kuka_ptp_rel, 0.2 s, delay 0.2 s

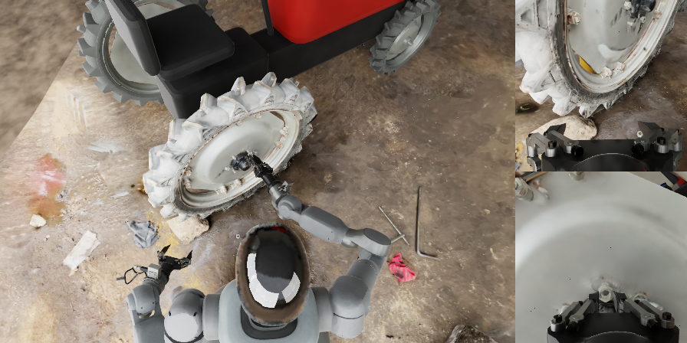R joints -10 56 -44 89 86 20 13, 676 33 486, 85 52 3, 46 -72 -52, 18. L joints 110 -81 -75 -135 -13 35 46, 291 335 380, 77 -22 -60, -25 -97 3, 97. Camera -99 35 1645, 51 -2 -86, -2 -100 1

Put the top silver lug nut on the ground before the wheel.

R: PTP_REL {A1 -1.15, A2 -3.25, A3 -1.20, A4 3.29, A5 -0.96, A6 -0.45, A7 0.18}
R: GRIP(0.0)
